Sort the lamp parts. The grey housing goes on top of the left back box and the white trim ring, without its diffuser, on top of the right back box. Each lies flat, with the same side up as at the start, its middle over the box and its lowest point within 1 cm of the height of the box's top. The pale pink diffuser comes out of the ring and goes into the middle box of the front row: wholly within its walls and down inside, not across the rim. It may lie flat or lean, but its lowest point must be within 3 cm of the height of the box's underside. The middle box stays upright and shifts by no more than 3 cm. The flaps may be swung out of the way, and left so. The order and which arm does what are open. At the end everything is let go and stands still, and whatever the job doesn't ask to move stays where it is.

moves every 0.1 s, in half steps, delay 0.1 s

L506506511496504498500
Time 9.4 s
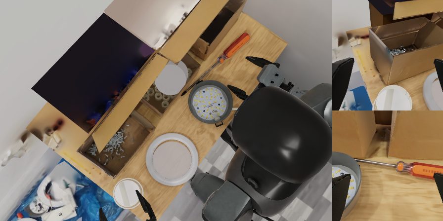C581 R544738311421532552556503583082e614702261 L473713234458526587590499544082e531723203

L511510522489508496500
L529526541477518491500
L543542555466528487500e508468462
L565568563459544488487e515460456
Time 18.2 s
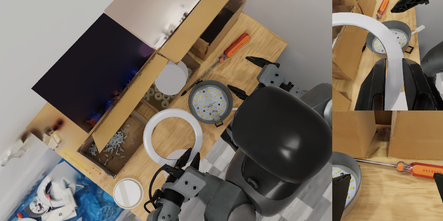C581 R544738311421532552556503583082e614702261 L515718266542536583581527448015e521702188

L473462590508496494490
L478468586502496493490
L481474578496492493490e407484557
L483478574495492494490e418478561
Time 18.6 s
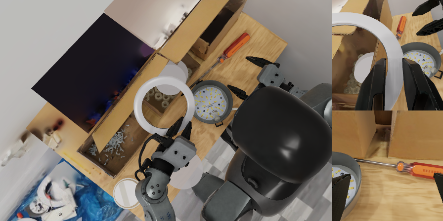C581 R544738311421532552556503583082e614702261 L511710281542532585581529449015e502704198

L485484570494490492490
L487484568494490492490
L485490570488488492490
L483490571486488493490
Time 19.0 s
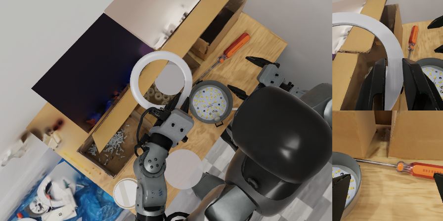C581 R544738311421532552556503583082e614702261 L510706294540532586583526451015e490703211

L482494582484484493490
L480496589479482494490
L480500608475480492490
L479504619471476493490
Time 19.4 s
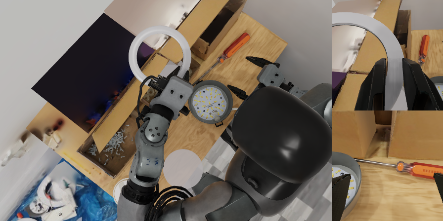C581 R544738311421532552556503583082e614702261 L510703307537537585587519454015e484702228

L480508623469474494490
L479508616471472496490
L480506605473472496490
L480502595477472498490
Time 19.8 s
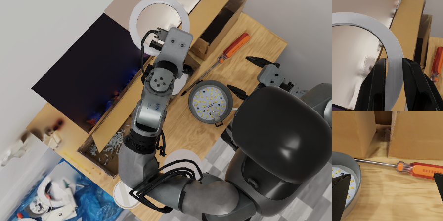C581 R544738311421532552556503583082e614702261 L510705328531550581592506461015e485697252

L476500580484474500490
L472498570488476502490
L472498554495482504490
L476494546499486506490
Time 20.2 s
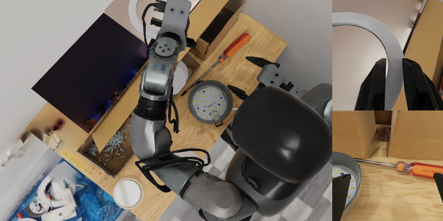C581 R544738311421532552556503583082e614702261 L509708340523559577596499472015e491692264

L480502529502490506490
L488506520505494506490
L491504510508498506490
L492502506506500508490
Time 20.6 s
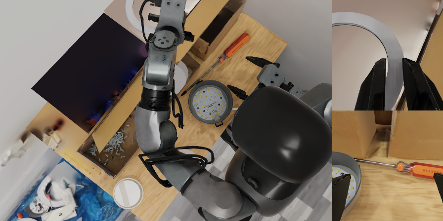C581 R544738311421532552556503583082e614702261 L507713344520561577597497477015e494692266

L494496505504500507490
L493492504502500506490
L494492502502500506490
L494490502
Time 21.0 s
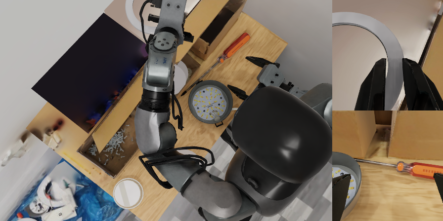C581 R544738311421532552556503583082e614702261 L507714344520559578597499476015e494693266

L494490502501498507490
L494490502
L494492502
L495490504
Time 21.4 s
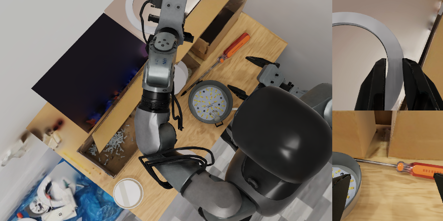C581 R544738311421532552556503583082e614702261 L507714344520559578597499476015e494694266

L495490504
L494490502
L494490502501500504521
L494490502501500504522
L493490504501498504517
L494486505
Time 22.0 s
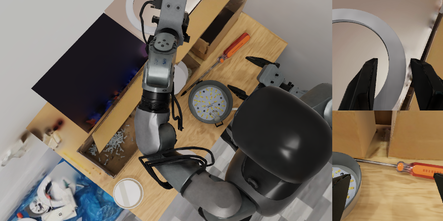C581 R544738311421532552556503583082e614702261 L507714344520560578597499476034e494694266

L495486507
L497486505
L497486505
L497474505
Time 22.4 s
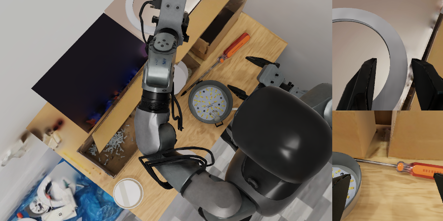C581 R544738311421532552556503583082e614702261 L507714344519559578597499477035e493694266

L495462504
L496448495
L495432491507502505500
L491438476514504507500
L489450468519506510500
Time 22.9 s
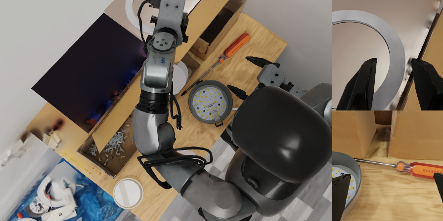C581 R544738311421532552556503583082e614702261 L505710341519561577597500476035e491693263

L492464452526510515500
L494468443530512517500
L495472431535514520500
L498470426539516519500
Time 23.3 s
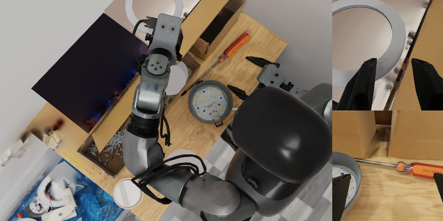C581 R544738311421532552556503583082e614702261 L502711329519554582596508472035e486699251

L502474418542516525500
L500476412544514528500
L503476417544514531500
L504474424544514534500
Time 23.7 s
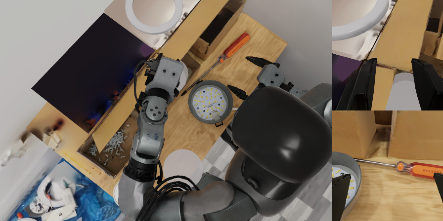C581 R544738311421532552556503583082e614702261 L502715313521544587593520468035e485705231

L508474434542512535500e534504391
L506478438539510538500e540496401
L505482444538510539500
L504488445534508542500
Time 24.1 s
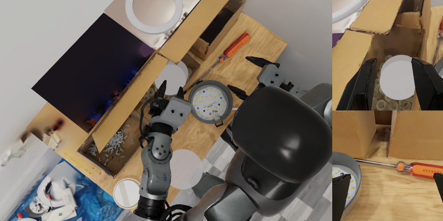C581 R544738311421532552556503583082e614702261 L504719298521533592587536467035e491706210

L508498444531508544500
L507506442530508548500
L507518437528508552500
L508524434526508554500
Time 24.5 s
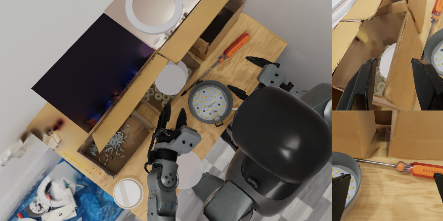C581 R544738311421532552556503583082e614702261 L506723286517525595577556471035e499701197

L510528427522510552500
L510530424518510553500
L512530417514512551500e545484470
L512528414511512551500e549488472
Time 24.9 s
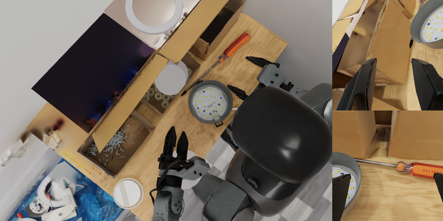C581 R544738311421532552556503583082e614702261 L509731270513520597556579476035e508696190

L511526413508512548500
L511526410506514547500
L511524407504514546500
L512526402501514546500
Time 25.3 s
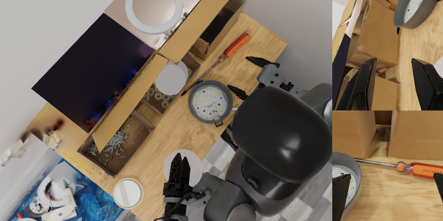C581 R544738311421532552556503583082e614702261 L511735257512519597536591478035e516694186

L512528402500514544500
L511532400497514544500
L511542413496512539500
L508550425495512538500
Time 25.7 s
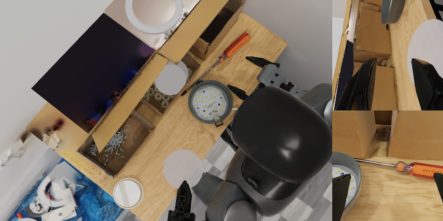C581 R544738311421532552556503583082e614702261 L513739240513521597512597478035e522691184

L508558450496510529500
L510564465495508519500
L510552484495504509500
L509540492494502502500e484514506
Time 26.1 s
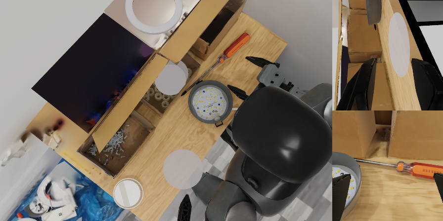C581 R544738311421532552556503583082e614702261 L513748233513523596494597477035e525695184

L507522496e484502503
L502512496
L502506496
L500504497
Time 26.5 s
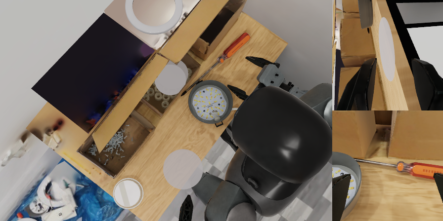C581 R544738311421532552556503583082e614702261 L514751233515525596493597476035e523697185

L500504497
L500504497
L502504496
L502504496
L502504496
L502504496
L500504497
L500502497
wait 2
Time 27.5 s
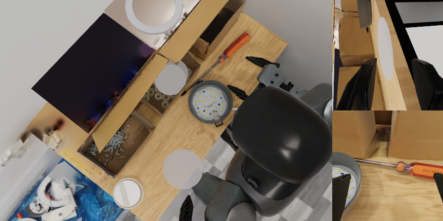C581 R544738311421532552556503583082e614702261 L514751233514526596494597475035e523697185

L503500510
L505500522
L509498542
L511498551
L510496549e494504502
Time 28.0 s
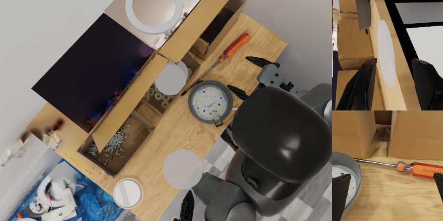C581 R544738311421532552556503583082e614702261 L515752237514526595493596474035e524697185

L508496538e491502502
L504496523503500500489
L500494513503500500489
L499488506503500500479
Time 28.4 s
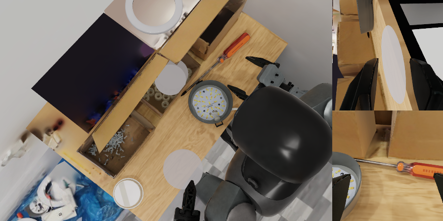C581 R544738311421532552556503583082e614702261 L517751242514526595494597475028e523697185

L500482503500500500484
L500476503500500500481
L497472505501500502489
L497480505501500502495
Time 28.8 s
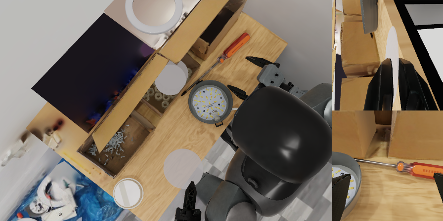C581 R544738311421532552556503583082e614702261 L517748242515526596494597475005e523695184

L495490504
L497484503
L498474501
L498466504
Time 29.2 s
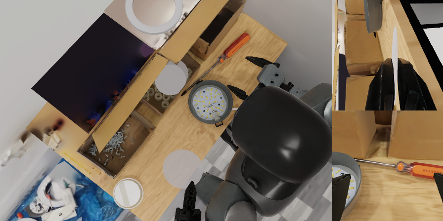C581 R544738311421532552556503583082e614702261 L517746242514526595494596474004e523693184

L495466507
L495476507
L497488505
L497496505
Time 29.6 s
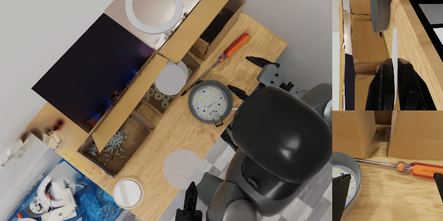C581 R544738311421532552556503583082e614702261 L517741242514526595494597475004e523689183

L497498503
L497498503
L498498501
L498498501
L498498501
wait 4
L499492511504504499497
L501484520506506498497
L505466543513514494497
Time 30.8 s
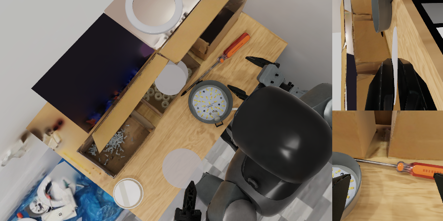C581 R544738311421532552556503583082e614702261 L516740244516524596493597477004e521689184

L507454559518518490497
L507432580525524487497
L507418590527528483497
L503418588523524484497
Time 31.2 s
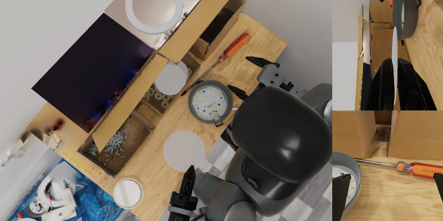C581 R544738311421532552556503583082e614702261 L516732254527513595494599488004e516691186

L498428579517520483497
L489444574507510484497
L484454575502508483497
L490460579493504482497
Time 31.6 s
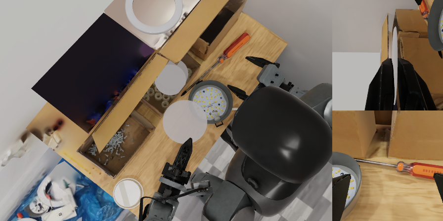C581 R544738311421532552556503583082e614702261 L514719271539501592501600499004e503695192

L497464581489502481497
L509464576479500478497
L518460571475502476497
L529458559467504476497
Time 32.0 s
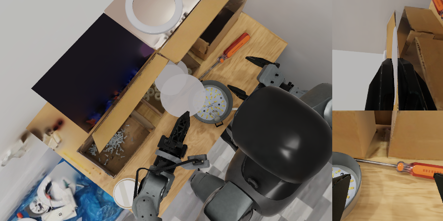C581 R544738311421532552556503583082e614702261 L514712285540504591510599491004e495699200

L533458553463504474497
L537468535453504471497
L535474520449506473497
L525490505446504475497
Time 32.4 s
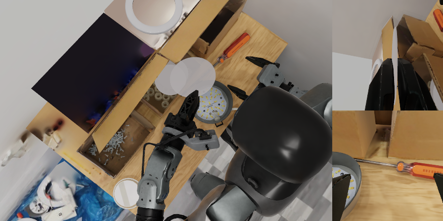C581 R544738311421532552556503583082e614702261 L519705292544517588522593471004e490699206

L516498497445500478497
L495512494446492485497
L481518495450486490497
L459532510456480497497
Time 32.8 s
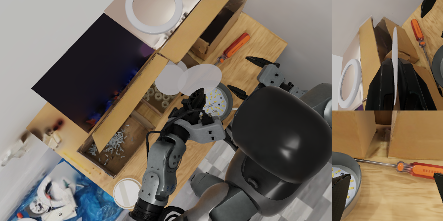C581 R544738311421532552556503583082e614702261 L521705292546538580533576445004e486695212

L447542523461478504497
L440548537468478508497
L433552545473478515497
L442544546483484517497
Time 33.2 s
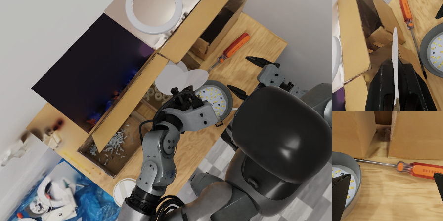C581 R544738311421532552556503583082e614702261 L514712296539556573539562432004e483695219

L448538543489490515497
L463528533496494511497
L473516527502498509497
L484502518506500508497
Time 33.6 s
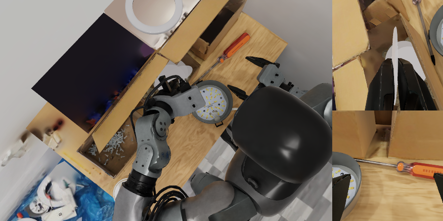C581 R544738311421532552556503583082e614702261 L508720302532564570541557429004e482698225

L489492512505500506497
L492486509507500505497
L492484509507500505497
L492484509507500505497
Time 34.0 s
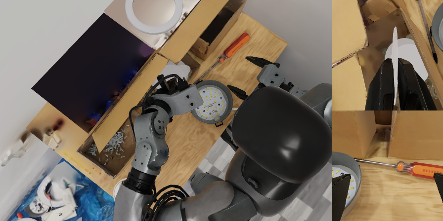C581 R544738311421532552556503583082e614702261 L507722303532564570541557429004e482698226

L493482511508500506497
L493482511508500506497
L495482509508500506497
L494482508505502506497
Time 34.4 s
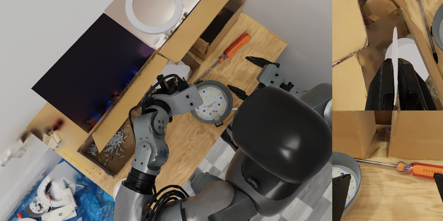C581 R544738311421532552556503583082e614702261 L507722303532564570541557429004e482699226

L494482508505502506497
L494484508505500506497
L493482511508500506497
L495482509508500506497
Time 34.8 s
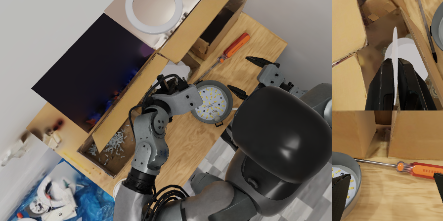C581 R544738311421532552556503583082e614702261 L507722303532564570541557429004e482698226

L495482509508500506497
L495482509508502506497
L492484509507500505497
L492484509507500505497
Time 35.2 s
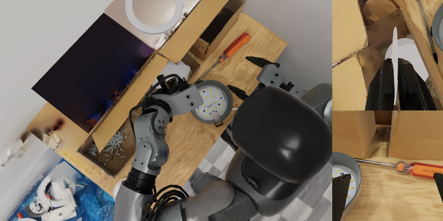C581 R544738311421532552556503583082e614702261 L507722303532564570541557429004e482699226

L492484509505500506497
L494482508506500508497
L494482508505500506497
L494482508508500506497
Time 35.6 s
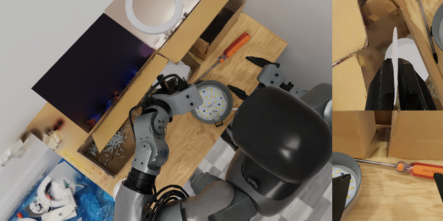C581 R544738311421532552556503583082e614702261 L507722303532564570541557429004e482699226

L492482509508500506497
L493482511508502506497
L493480511508502506497
L492480509508500506497
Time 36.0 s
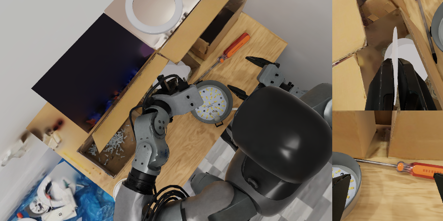C581 R544738311421532552556503583082e614702261 L507722303532564570541557429004e482699226

L492482509505500506497
L492482509505500506497
L492484512505500506497
L490488513508500506497
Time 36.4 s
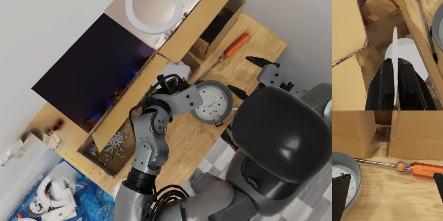C581 R544738311421532552556503583082e614702261 L507722303532564570541557429004e482699226

L490490516508500506497
L488490517508500506497
L488490517507502505497
L488488517506502508497
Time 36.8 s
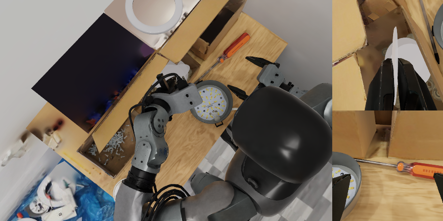C581 R544738311421532552556503583082e614702261 L506723304532564570541557429004e482699227

L490490516506502508497
L492490515506500508497
L489490515508500506497
L489490515507500505497
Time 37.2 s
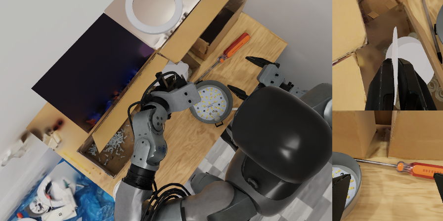C581 R544738311421532552556503583082e614702261 L506725305532564570541557429004e482700228

L490490513507500505497
L492490515505500506497
L490490513506500508497
L489492515506500508497
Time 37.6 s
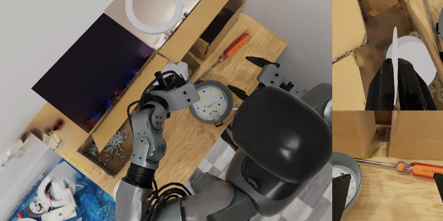C581 R544738311421532552556503583082e614702261 L506726306532564570541558429004e482701228

L487494513505500506497
L487496513504500505497
L500500500500500500497
L500500500
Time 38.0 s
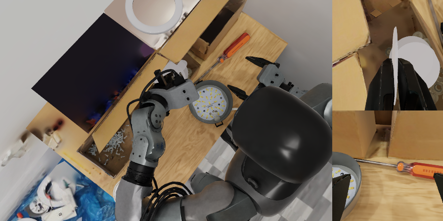C581 R544738311421532552556503583082e614702261 L505726307532562571541559430004e483701229

L499496498
L497496500
L497496500
L494496502502502506497
L493498504505502509497
L491500505506500511497
